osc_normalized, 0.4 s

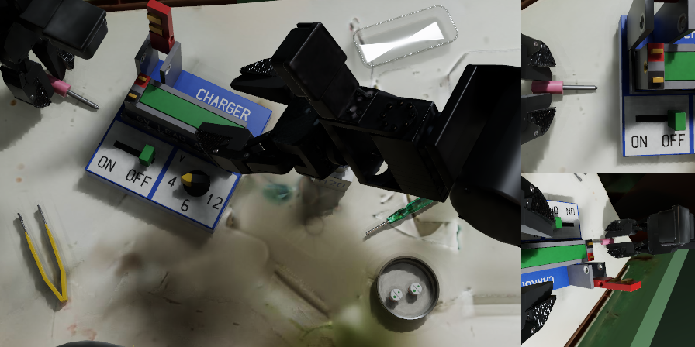R 450 -17 127, 42 65 -63, 84 -55 -1, 53. L 526 187 21, -7 -15 -99, -89 45 0, 15. Camera 139 7 857, 31 -8 -95, -2 -100 8

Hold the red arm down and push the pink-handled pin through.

[0.010, 0.007, 0.047, -0.003, 0.015, -0.037, -0.30, 0.000, 0.000, 0.000, 0.000, 0.000, 0.000, 0.92]
